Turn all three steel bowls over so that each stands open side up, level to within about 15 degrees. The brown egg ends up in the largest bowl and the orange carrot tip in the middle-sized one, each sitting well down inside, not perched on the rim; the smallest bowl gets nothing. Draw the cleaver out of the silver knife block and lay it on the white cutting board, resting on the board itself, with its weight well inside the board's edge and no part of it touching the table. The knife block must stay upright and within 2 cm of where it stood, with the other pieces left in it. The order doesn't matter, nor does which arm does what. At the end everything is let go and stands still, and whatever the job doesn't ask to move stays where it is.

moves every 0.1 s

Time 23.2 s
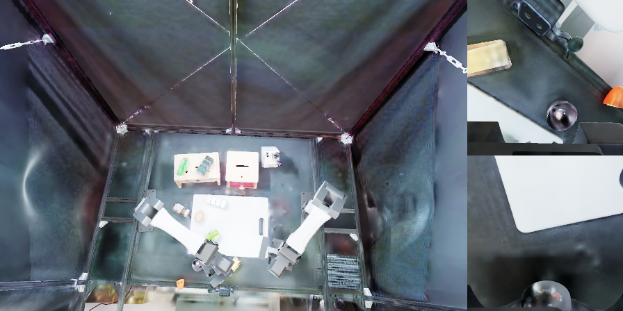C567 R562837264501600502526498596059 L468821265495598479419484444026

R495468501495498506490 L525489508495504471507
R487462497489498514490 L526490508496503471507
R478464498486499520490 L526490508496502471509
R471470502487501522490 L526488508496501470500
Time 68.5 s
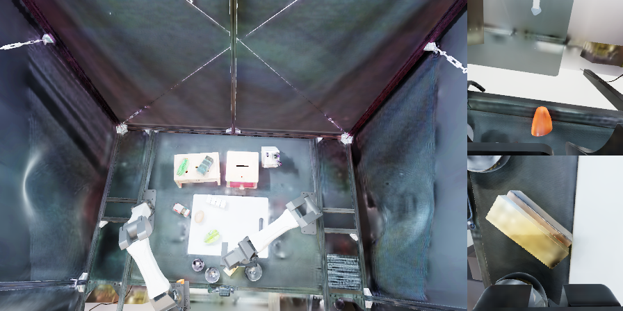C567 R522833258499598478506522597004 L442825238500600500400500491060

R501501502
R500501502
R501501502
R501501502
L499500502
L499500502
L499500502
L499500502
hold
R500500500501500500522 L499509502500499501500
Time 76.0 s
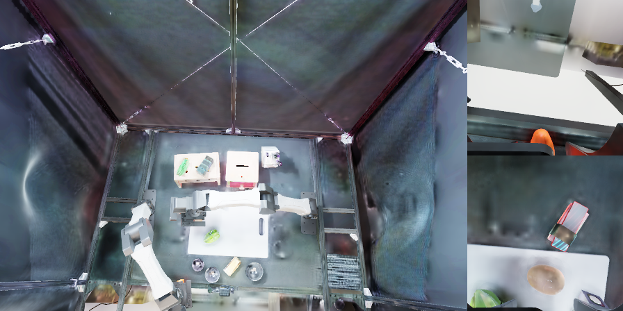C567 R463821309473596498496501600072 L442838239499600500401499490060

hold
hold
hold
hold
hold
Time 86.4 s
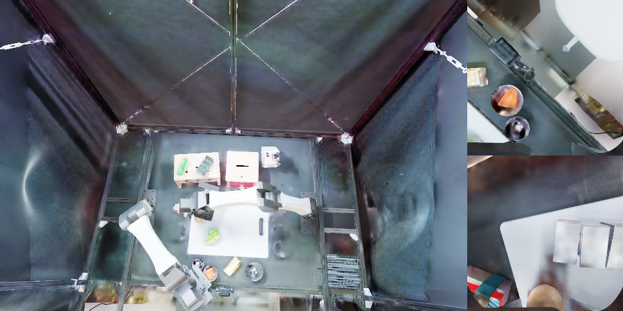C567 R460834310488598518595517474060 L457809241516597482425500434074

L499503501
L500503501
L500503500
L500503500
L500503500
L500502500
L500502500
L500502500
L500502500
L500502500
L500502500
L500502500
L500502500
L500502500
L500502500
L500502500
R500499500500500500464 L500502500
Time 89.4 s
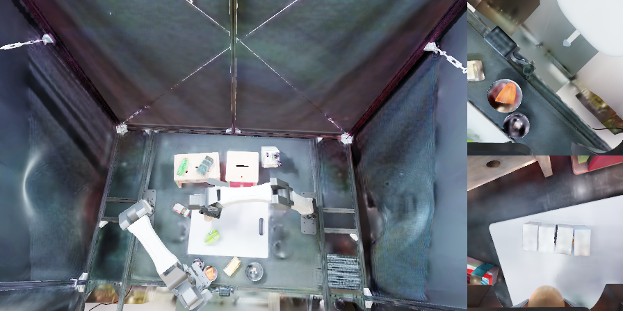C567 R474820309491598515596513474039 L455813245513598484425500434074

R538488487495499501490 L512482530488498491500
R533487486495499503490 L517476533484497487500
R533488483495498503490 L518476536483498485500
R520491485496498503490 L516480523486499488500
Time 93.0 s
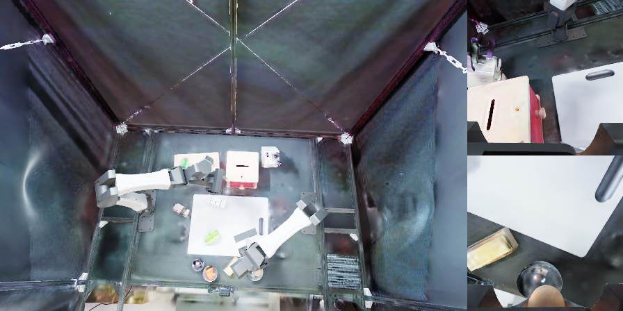C567 R522818253499600502593500536039 L493804340583556500485523404044

R498502491 L527476531507498487500
R498502492 L531472533508499486500
R499502494 L535472541508498485500
R500502497 L527476533507498488500
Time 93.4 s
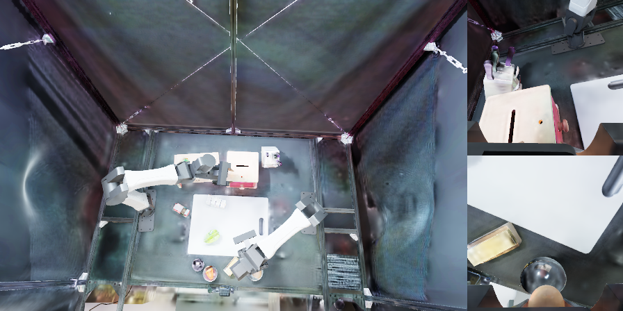C567 R521819251499600500593501536039 L500803349586550505489527404044

L527477531508499488500
L530476531509500487500
L536476539510499486500
L527477532508499488500
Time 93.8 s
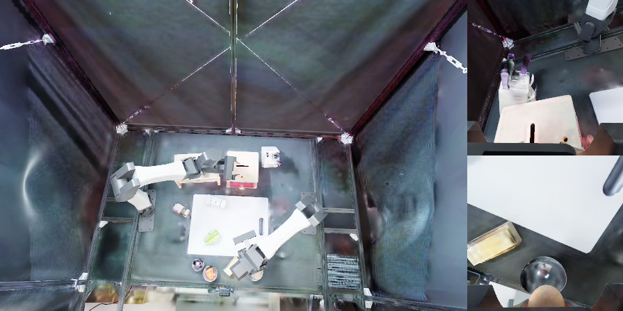C567 R521819251499600500593501537039 L508803358589545508492533406044

L529476530509500487500
L531475529510501487500
L535476532511501486500
L529478530510501488500
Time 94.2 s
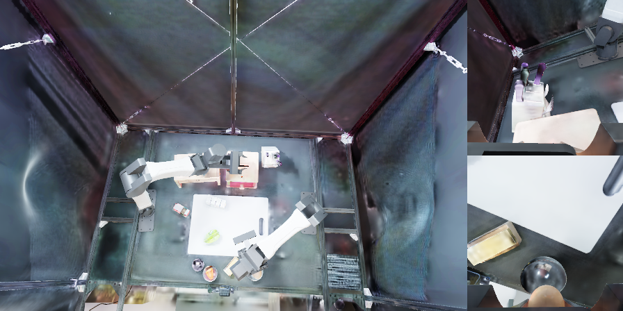C567 R521819251499600500593501537039 L516803365592538510494538408044

L525479524509501489500
L523477518509502489500
L522477515509502489500
L519480514508502490500
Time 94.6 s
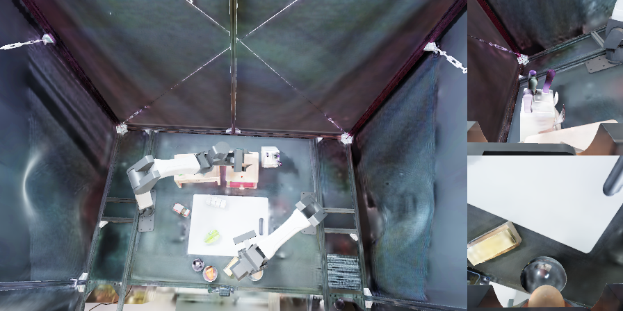C567 R521819251499600500593501537039 L522802369594532510495543410044

L516481513507502491500
L514481512506502492500
L513481512506501493500
L513481513506501493500
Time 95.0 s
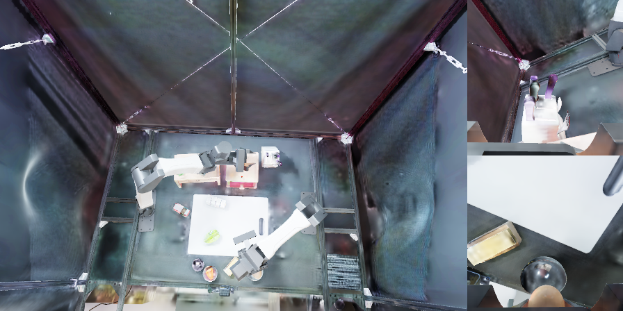C567 R521819251499600500593501537039 L526802370595529509494546411044

L513482513506501493500
L509483511505500493500
L506484510504500494500
L504483509504499495500
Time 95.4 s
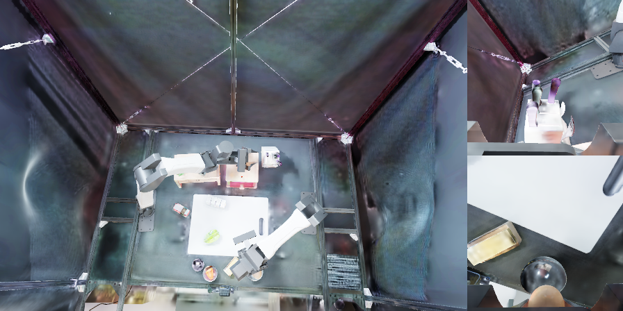C567 R521819251499600500593501537039 L528802371596527509495548412044

L503484509503499495500
L503485509503499496500
L503485509503499496500
L502487508503499496500
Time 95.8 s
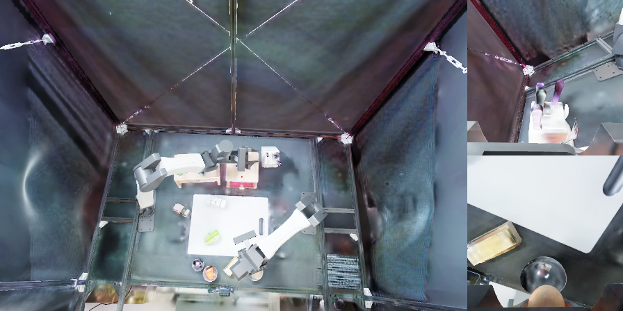C567 R521819251499600500593501537039 L528800372596525510496549413044

L501491505502500497500
L500496502
hold
hold
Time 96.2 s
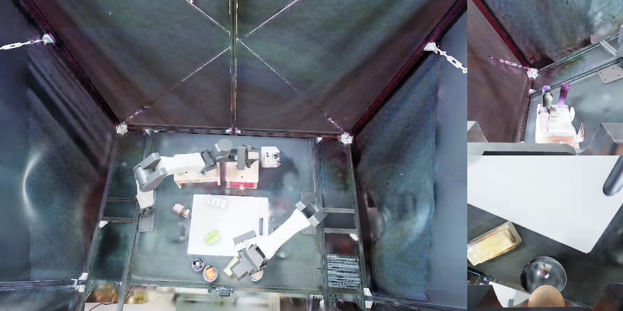C567 R521819251499600500593501537039 L528798373597523510497551414044

hold
R499509499 L508501499
R498519497 L517502499500499500500
R498528497 L525506499
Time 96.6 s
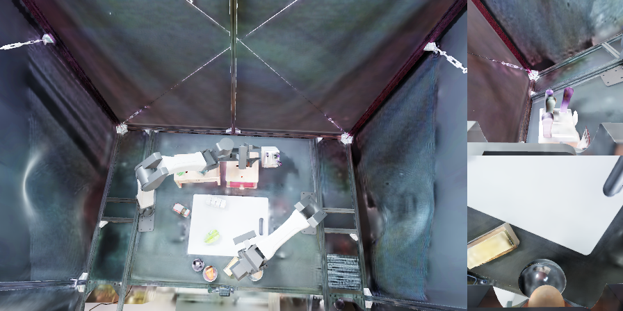C567 R522822251501600501593499537039 L531797374597521510498551414044

R497532496500499500490 L527510500
R495526495 L524512497
R493520493498500503490 L520511497498499502500
R493511493497500504490 L511509497498499503500
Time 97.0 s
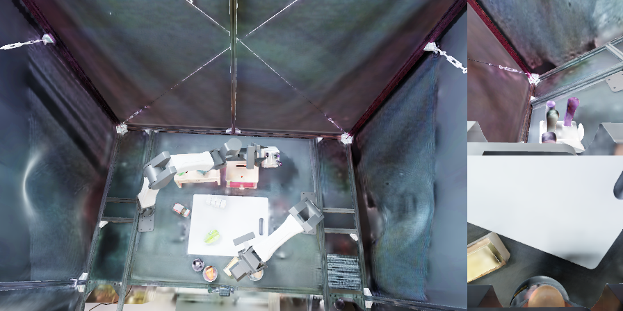C567 R522831252503600502593496537039 L539798375597520510498552415044

R494505494497500504490 L505508497498498503500
R495501494498500503514 L501510496498498504500
R495499495498500502514 L500511495498499504500
R496498496498500502512 L500511495497499504500
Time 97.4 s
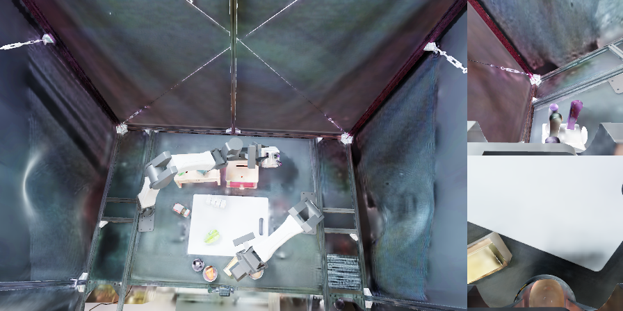C567 R522832251502600501593498537053 L540798375597520511499553415044

R497498496 L500511495497499504500
R497487497 L500510495498499503500
R498476498 L500508496
R502462500 L499505499
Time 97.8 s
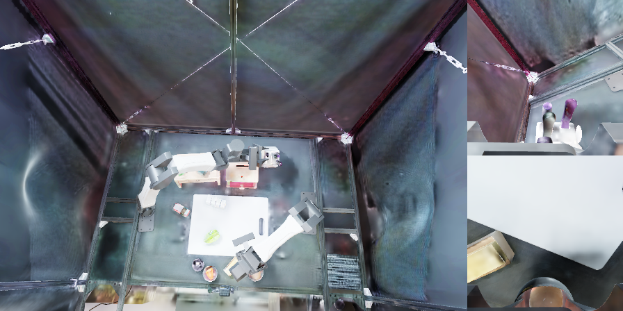C567 R521830250501600501593498537052 L540800374597522511498551414044

R505450501498500503500 L498503500
R508456503498499503500 L498502501
R518456509498499504511 L499502501
R525460513498499504511 L499502500
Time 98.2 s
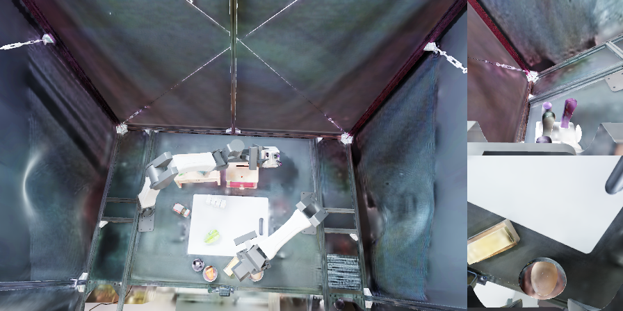C567 R523819250498600498592503538061 L540800374597522511498551414044

R532460517499498504506 L499502500
R527471516 L499502500
R528475518500499501508 L499502501
R531478520500499501508 L499502500
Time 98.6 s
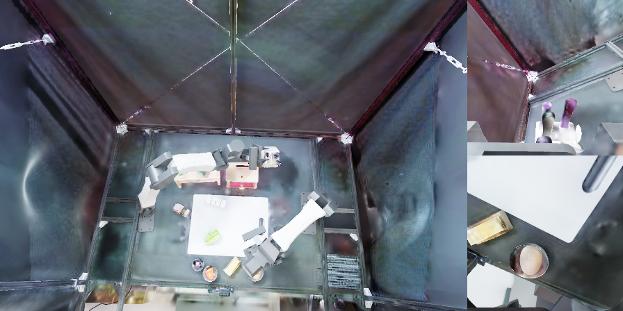C567 R531809253495600495591507541070 L540800374597522511498551414044

R537476523500498502505 L499502500
R530477518 L499502500
R529476518499498502500
R530478519500498501500
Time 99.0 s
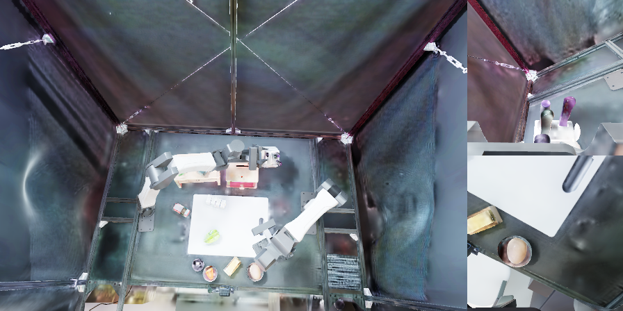C567 R540802257492599493589511544073 L540801374597523511498551414044

R533479521500497500500
R531480520
R526483518500498500500
R523487516501498499500
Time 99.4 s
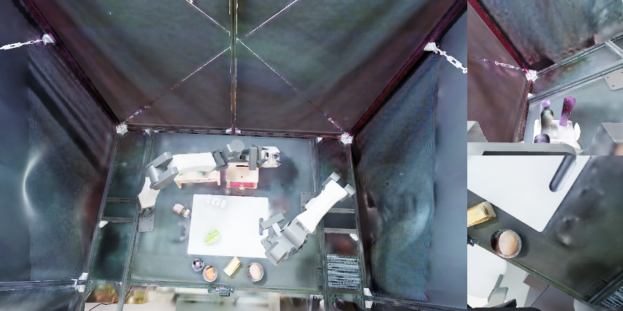C567 R547796261490599491588513546073 L540801374597523511498551414044

R521489514501498499500
R519490513
R516491511500498500500
R514491510
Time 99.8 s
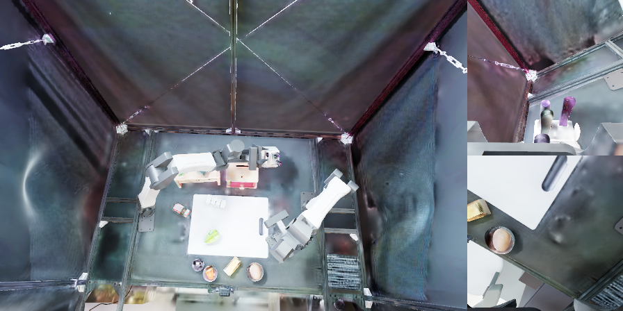C567 R552793263490599490587513548073 L540801374597523511498551414044

R513492510
R513492509
R512492509500499500500
R511493508
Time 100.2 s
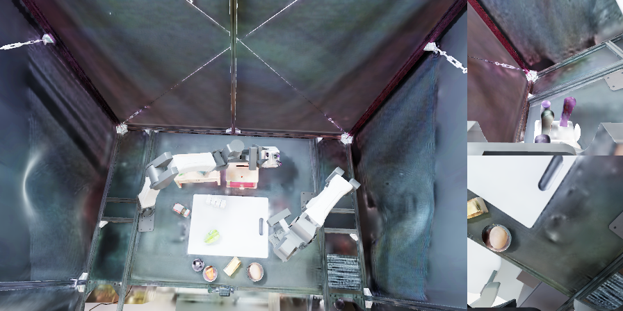C567 R554792265491599490586513550073 L540800374597523511498551414044

R508494507
R506495506
R505496505
R504496505
R504496505
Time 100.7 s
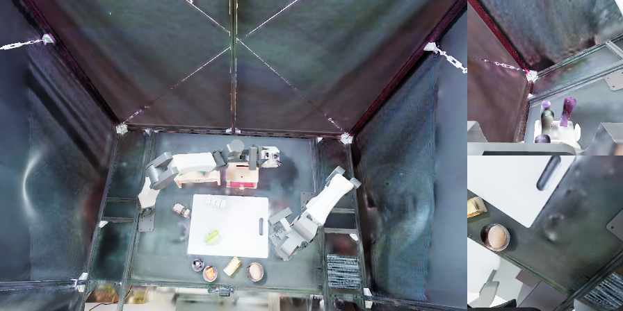C567 R555791265491599490586513550073 L540800374597523511498551414044

R503496504
R502497503
hold
hold
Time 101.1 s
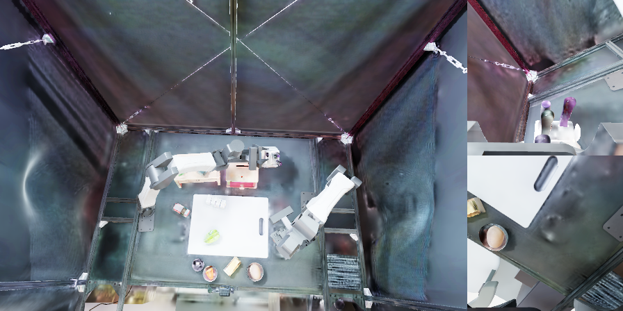C567 R556791266491599490586513550073 L540800374597523511498551414044

hold
hold
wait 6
L500500500500500500460
L500500500500500500460
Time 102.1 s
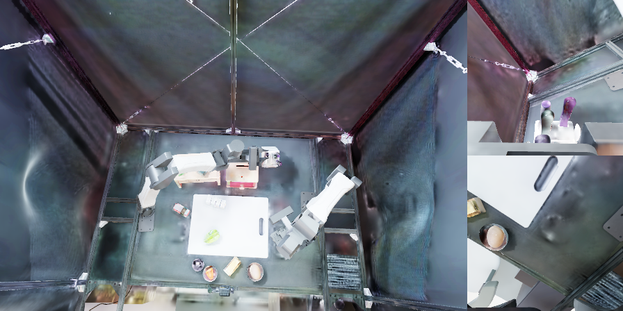C567 R556791266491599490586513550073 L540800374597523511498551414022

L500500500500500500470
L500500500500500500486
L500500500500500500486
L500500500500500500486
L500490494
L500481489
L499469483
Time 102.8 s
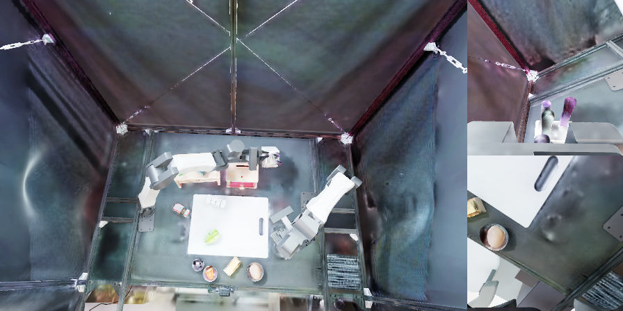C567 R556791266491599490586513550073 L540800374597523512499551414014

L499458476
L499447472
L499438473
L498435475500500497490
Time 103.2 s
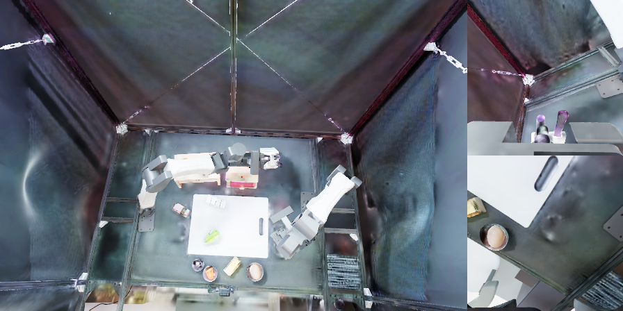C567 R556791266491599490586513550073 L541792366596525510496551414014

L497436477500500497490
L496451484
L495466491
L495478496
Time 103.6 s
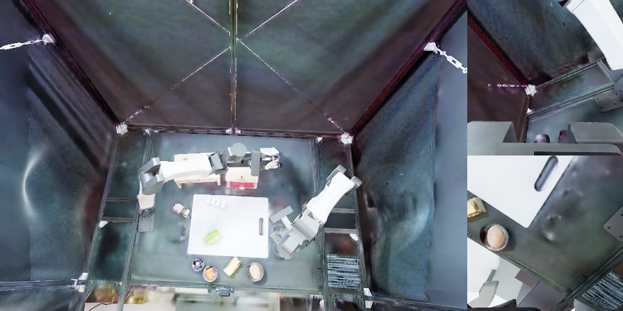C567 R556791266491599490586513550073 L541783361597524510496551414014

L495483498
L496481498
L497479498
L498479498500499497490
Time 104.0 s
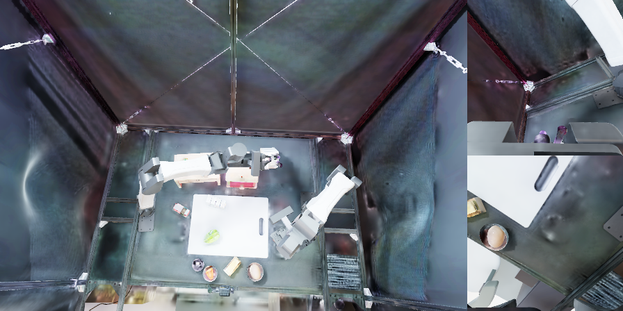C567 R556791266491599490586513550073 L540783361596526511496550414014

L498479498501499496490
L499485498
L500494499
L502502500
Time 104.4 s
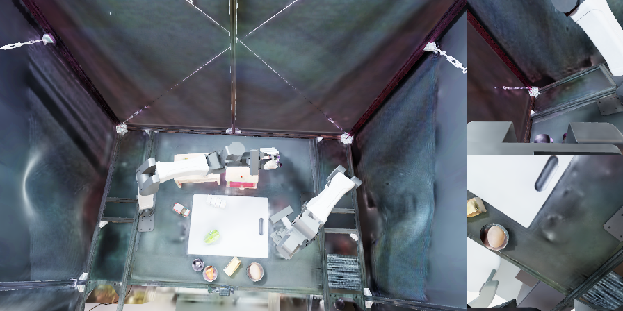C567 R556791266491599490586513550073 L540777361597522511498551414014

L502505501
L502505501
L502505501
L502505500
L502505501
L501505500
L501505500
L501505501
L501505500
L501505500
L501505500
L501505500
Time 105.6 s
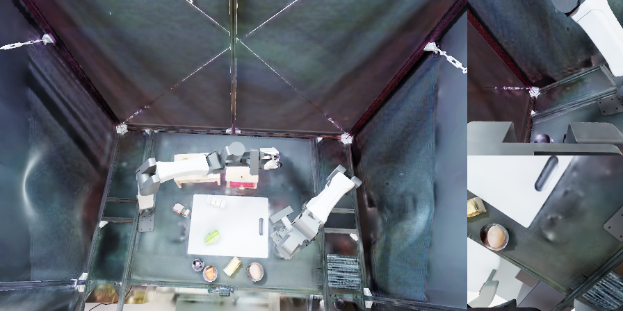C567 R556791266491599490586513550073 L540777361597522512499551414014

L500504500
L500503500
hold
hold
L499495495501501504490
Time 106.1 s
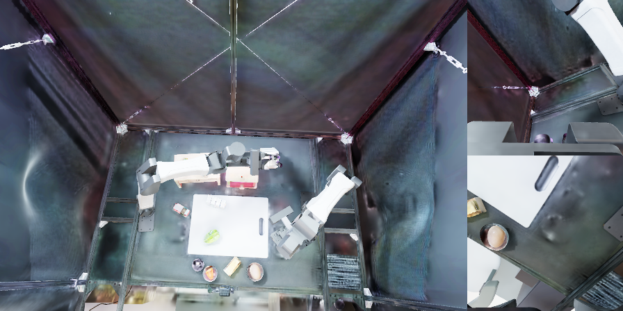C567 R556791266491599490586513550073 L540778361597522512498551414014

L498488489502502507490
L493485478505504514490
L488483470508505519490
L479495464510507523490
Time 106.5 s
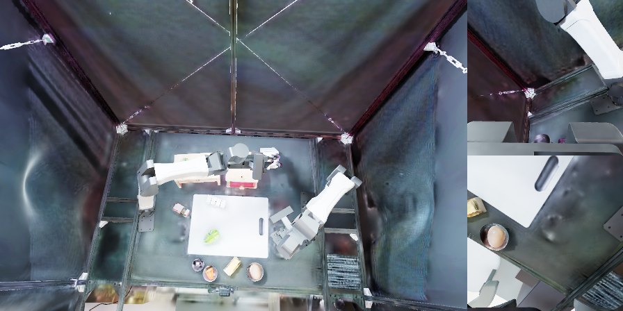C567 R556791266491599490586513550073 L541771354595529508491555417014

L471509462511508526490
L472518476508505522490
L468518478509506521490
L467510477511507518490
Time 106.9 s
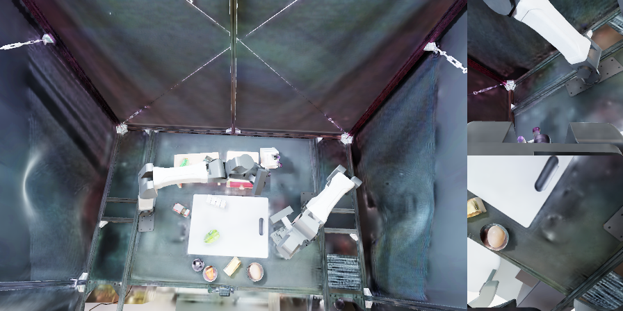C567 R556791266491599490586513550073 L536778343587549504472557423014

L471502480510506514490
L470500474510508513490
L468500472511510512490
L470499479510508510490
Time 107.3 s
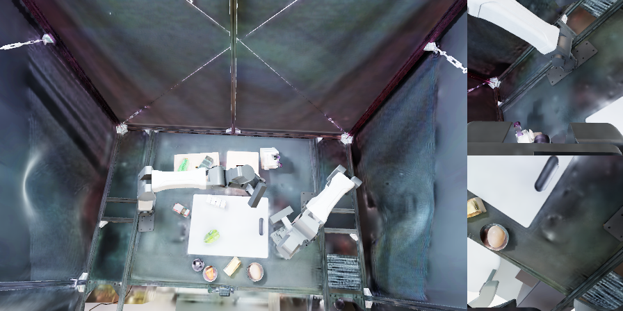C567 R556791266491599490586513550073 L530783334580560501457558431014

L469505478510509512490
L469512477511510513490
L471512481510509512490
L470515478510510514490
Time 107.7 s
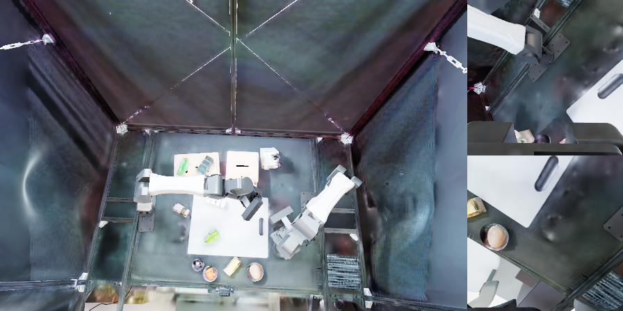C567 R556791266491599490586513550073 L525789325572569498444558441014

L470514478511511514490
L474509484510509511490
L473515482511511512490
L473519481511512514490
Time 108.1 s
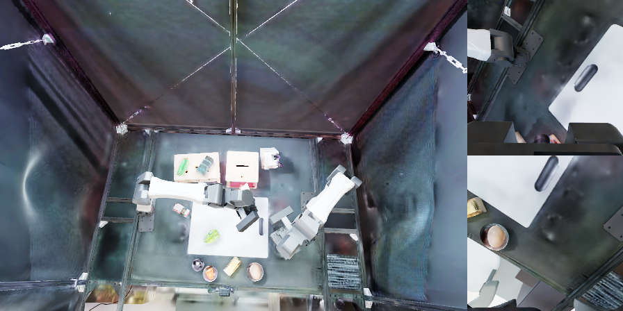C567 R556791266491599490586513550073 L520795317564577497431555453014

L477514487510509511490
L478517485510511513490
L479524484512512515490
L478533482514514518490
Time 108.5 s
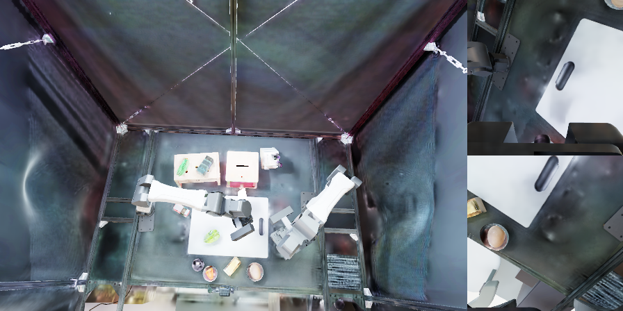C567 R556791266491599490586513550073 L515799310556583498421552466014

L478540479515515521490
L479540481515515522490
L480536485515515521490
L484530488515515519490
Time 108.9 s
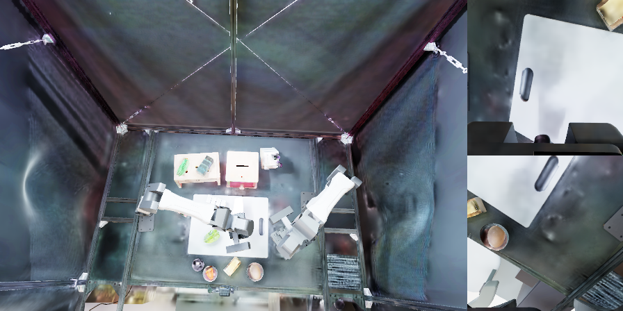C567 R556791266491599490586513550073 L510814302537593502408536486014

L487524490515515517490
L490523491515515517490
L490524493516515517490
L491525496516515518490
